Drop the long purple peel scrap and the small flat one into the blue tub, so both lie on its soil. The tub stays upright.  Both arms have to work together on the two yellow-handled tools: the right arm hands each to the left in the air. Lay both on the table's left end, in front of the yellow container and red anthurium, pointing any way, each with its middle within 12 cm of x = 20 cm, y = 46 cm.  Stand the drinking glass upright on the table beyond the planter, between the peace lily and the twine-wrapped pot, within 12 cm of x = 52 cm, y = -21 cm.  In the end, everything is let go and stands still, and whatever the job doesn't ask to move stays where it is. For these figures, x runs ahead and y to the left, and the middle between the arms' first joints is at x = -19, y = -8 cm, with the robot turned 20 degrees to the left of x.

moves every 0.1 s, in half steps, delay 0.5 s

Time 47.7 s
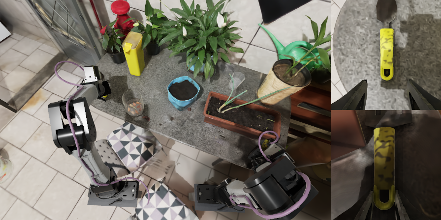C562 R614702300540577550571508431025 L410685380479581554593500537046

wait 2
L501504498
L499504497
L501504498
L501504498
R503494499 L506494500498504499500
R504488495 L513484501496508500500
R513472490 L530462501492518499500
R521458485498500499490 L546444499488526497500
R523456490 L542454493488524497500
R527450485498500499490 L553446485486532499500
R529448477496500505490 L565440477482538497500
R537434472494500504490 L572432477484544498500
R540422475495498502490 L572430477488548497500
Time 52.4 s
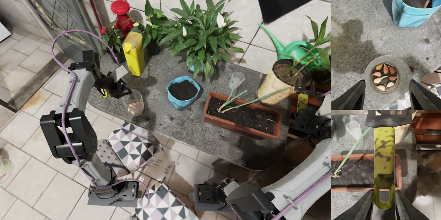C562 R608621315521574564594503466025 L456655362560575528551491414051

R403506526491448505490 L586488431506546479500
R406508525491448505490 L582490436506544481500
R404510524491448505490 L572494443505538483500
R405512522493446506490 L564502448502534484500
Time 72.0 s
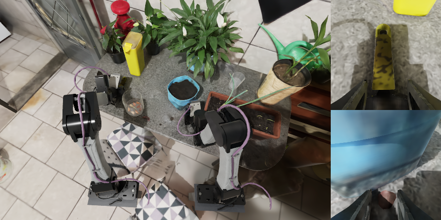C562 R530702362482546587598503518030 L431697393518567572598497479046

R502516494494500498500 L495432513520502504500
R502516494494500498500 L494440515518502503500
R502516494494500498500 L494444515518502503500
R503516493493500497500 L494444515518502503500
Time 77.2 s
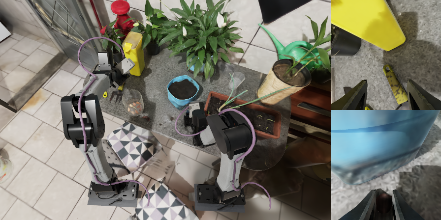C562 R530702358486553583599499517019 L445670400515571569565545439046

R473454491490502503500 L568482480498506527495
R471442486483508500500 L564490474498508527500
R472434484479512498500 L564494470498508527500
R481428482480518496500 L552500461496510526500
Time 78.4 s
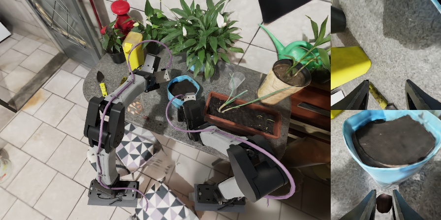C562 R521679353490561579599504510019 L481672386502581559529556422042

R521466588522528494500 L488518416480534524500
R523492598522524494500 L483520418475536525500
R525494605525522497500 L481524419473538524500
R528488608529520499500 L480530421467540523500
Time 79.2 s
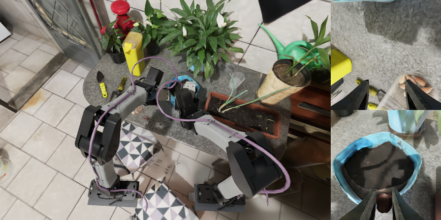C562 R523669365510555583599499488019 L479678365497589546496546411042

R510494551518506499500 L487522452472524510500
R510496540514506497500 L485526457470524512500
R509490532513504499500 L485528462470522512500
R508488529513504499500 L484532464468522511500
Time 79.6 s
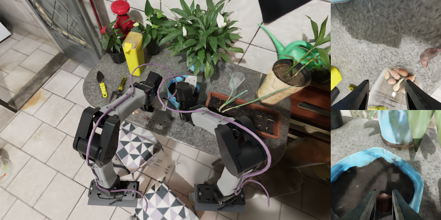C562 R525671376515549586599501483018 L477682357495594534477532408042

R507492526512504498500 L490528472473518509500
R508496523510504497500 L491522475475516507500
R509496521508504497500 L492520477476514506500
R509494521508504497500 L492520477474514507500
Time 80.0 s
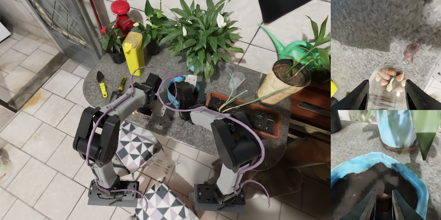C562 R526672379515546588598501482018 L476685351494597525464521409042

R510496519506504496500 L492522477476514506500
R510496519506504496500 L492520477476512506500
R508496518505504498500 L492518477476510506500
R506492513505502498500 L495516481481508503500
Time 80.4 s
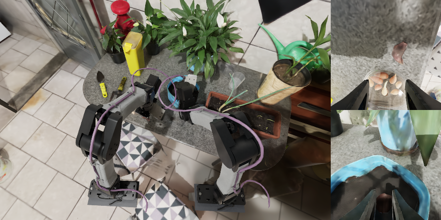C562 R525672380515544588598502482018 L475687349492598517456512411042

R503490510 L496514483484504502500
R500494504 L494510483487502501500
L496510483487500501500
L496510483487500501500
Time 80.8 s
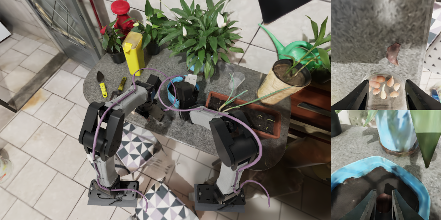C562 R526673381517543589598501481018 L474689348490599511451505413042

R499504497 L495510485488500502500
L496508488490500503500
L497504492493500501500
L500502496
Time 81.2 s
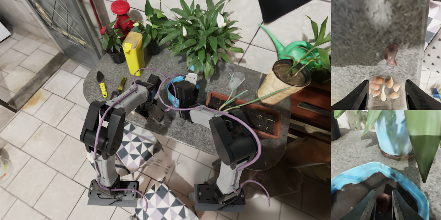C562 R527671382517541590598501481018 L474689348490599510449503414042

hold
hold
hold
hold
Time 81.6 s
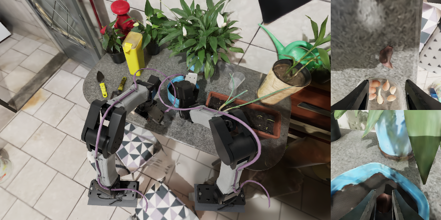C562 R527671382517541590598501481018 L473691346489599505449499414042

hold
hold
hold
hold
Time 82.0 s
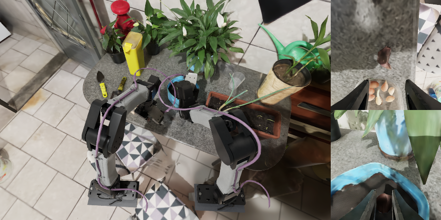C562 R527671382517541590598501481018 L473691346489599504449498414042

hold
hold
R501502498500500500525
R500502500500500500525
R500502500500500500514
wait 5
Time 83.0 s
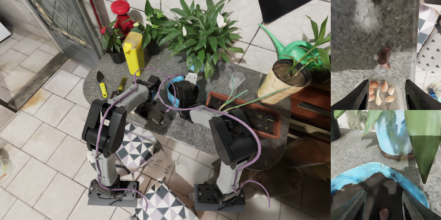C562 R527671382517541590598501481042 L473691346489599504449498414042

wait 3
R500496494 L499508502
R500492489497500501500 L499516504
R500482472 L496532505501498498500
R500468457495498502500 L493544506
R503452439492498503500 L492552503
R502434430494498504500 L493554501498496499500
R503436423493496506500 L497546501
R509452418490496504500 L497540501
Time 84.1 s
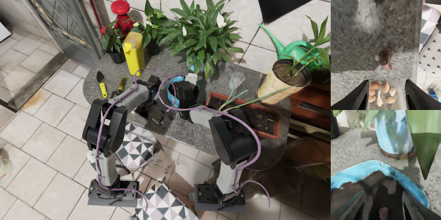C562 R527673382518543589598500480042 L474692347489599505449499414042

R515472413488496504500 L497528497
R515480409485496505500 L496522494
R513486408485496505500 L497514492
R513484413487494506500 L497512492
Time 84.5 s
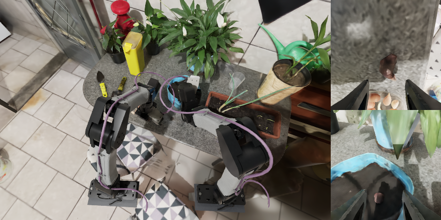C562 R528666372517546587598500481042 L473700348489599505450498413042

R508490436490496504500 L496510490
R509494441490496504500 L494510487
R504498446490496504500 L494510487
R506498442490496504500 L494508487
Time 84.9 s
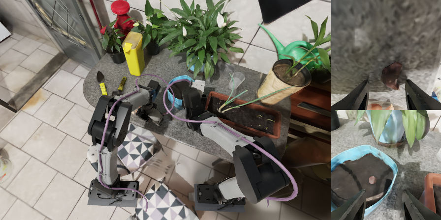C562 R532662360516551585598499482042 L473702349489599506450500413042

R503492456493496506500 L496506490
R502492462496496505500 L498504495
R501496464494496504500 L498504495
R501498464494496504500 L498504495
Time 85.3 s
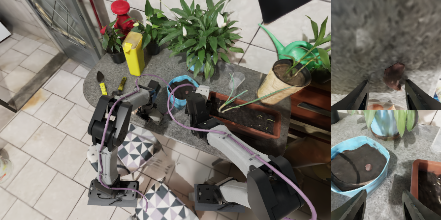C562 R534661351515555582598499482042 L473703349489599506450500413042

R500494468496496505500 L498504495
R499494470498496506500 L498504495
R497496475499496504500 L498504495
R497494475 L498504495
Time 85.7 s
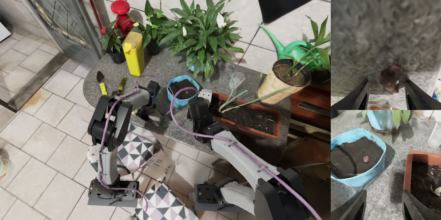C562 R536661346515557581598499483042 L473703348489599506450499413041

R497494475499496504500 L498504495
R498492478 L498504495
R496492483 L498504495
R494494487 L498504495
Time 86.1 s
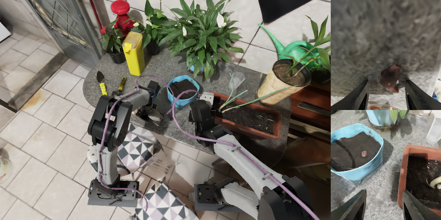C562 R537661343514558580599500483042 L473703348489599506450499413041

R494496489 L498504495
R494494489 L498504495
R494494489 L498504495
R495494491 L498504495
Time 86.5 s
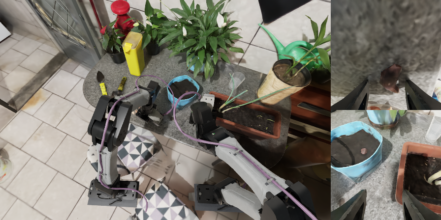C562 R537661341514558580599500483042 L473703348489599506450499413041

R498498495 L498504495
L498504495
L498504495
L498504495
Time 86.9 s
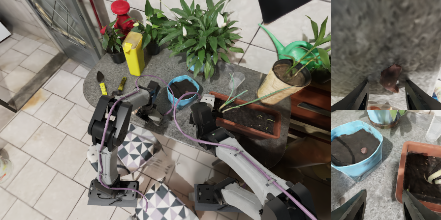C562 R537660340513559580599500484042 L473703348489599506450499413041

L498504495
L498504495
L498504495498500499485
L498504495498500499485
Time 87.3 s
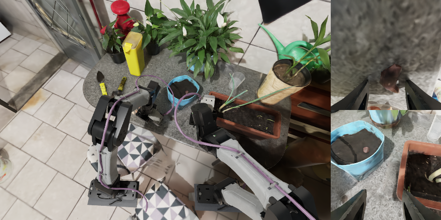C562 R537660340512559580599501485042 L473703348489599506450499413041

L500502496500500500488
L501502496
L501502496500500500495
hold
L501502498500500500494
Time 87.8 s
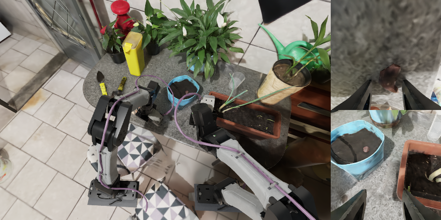C562 R537660340512559580599501485042 L472703348489599505451499413027

L501502498500500500494
L501502498500500500495
L501504498500500500505
hold
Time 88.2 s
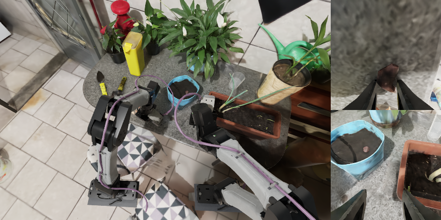C562 R537660340512559580599501485042 L472703348489599505451499413022

hold
hold
hold
hold
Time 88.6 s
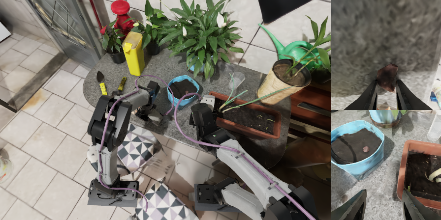C562 R537660340512559580599501485042 L472703348489599505451499413020

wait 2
L501504498
L501504498500500500514
L501504498500500500514
L501504498501500498509
L504504501
L503500503
L503496503
L505492504
L505488504498500495500
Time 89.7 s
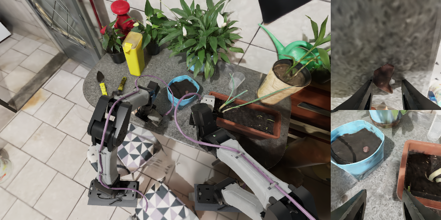C562 R537660340512559580599501485042 L472703347489599504451498413033

L509488506497500490500
L512486507495500485500
L512492507494500487500
L512498507496502490500
L510500506499504493500
L509504506500504496500
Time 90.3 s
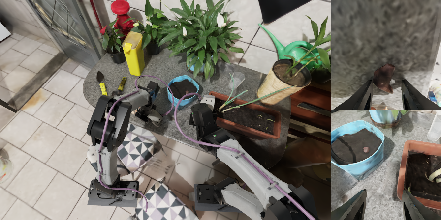C562 R537660340512559580599501485042 L472703347490599503451498413033

L509504506
L509504504
L509504504
L509504504
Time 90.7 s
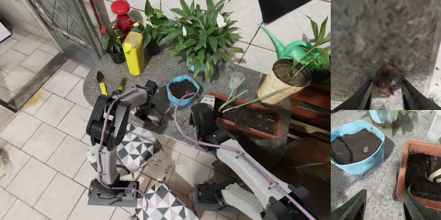C562 R537660340512559580599501485042 L472703347495600501452499412033

L509504504
L509504504
L509504504
L509504504
L509504504500502496493
L509502504500502496493
L507502503499502497492
L507502503
L506502502499502497495
L505502504
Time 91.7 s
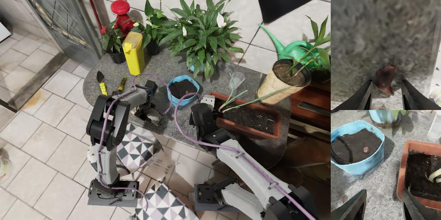C562 R537660340512559580599501485042 L472703347495600502452499412031

L505502504500502500494
L505502504500502500494
L504502501500500500494
L501502503500500500504
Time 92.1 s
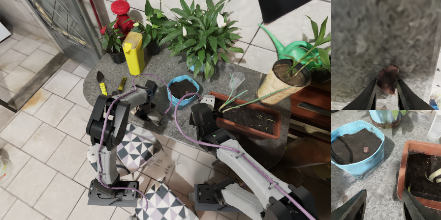C562 R537660340512559580599501485042 L473703347496600501452499413023

L501502503
L503502503
L503502503
L503502503
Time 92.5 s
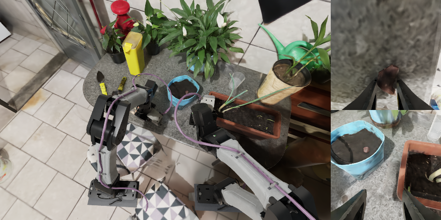C562 R537660340512559580599501485042 L473703347496600501451499413022

L501502503
L503502503
L503502503
L503502503
L503498503501500498506
L504494501
L513480501
L520464499499498497500
L532438502499490493500
L543414504497484490500
L551392507495472485500
L551378507491464479500
L548372510488458476500
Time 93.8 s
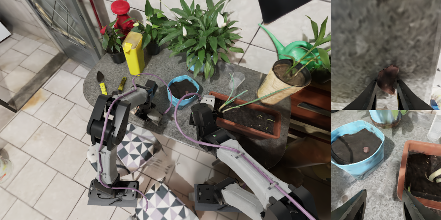C562 R537660340512559580599501485042 L474703347497600500451499413022

L545374512484454474500
L544388513483454474500
L547404512481456473500
L548426515481458473500
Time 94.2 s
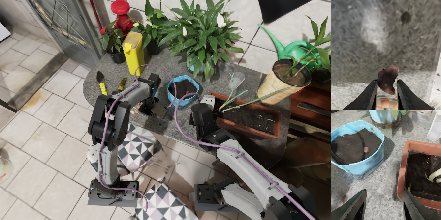C562 R537660340512559580599501485042 L482691352505600501459503409022

L500500500500500500500
L500500500500500500500
L491502494
L499466513509498499500
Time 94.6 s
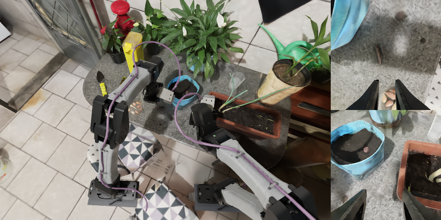C562 R537660340512559580599501485042 L491673359521598501477506403018

L499466513511498500500
L497472507508498501500
L497472507506498500500
L496478509506502500500
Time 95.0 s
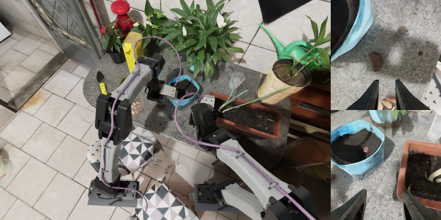C562 R537660340512559580599501485042 L493675359524597496481501402018

L494488509504504500500
L487514510500514500514
L483534515497522501506
L481552520494528498513
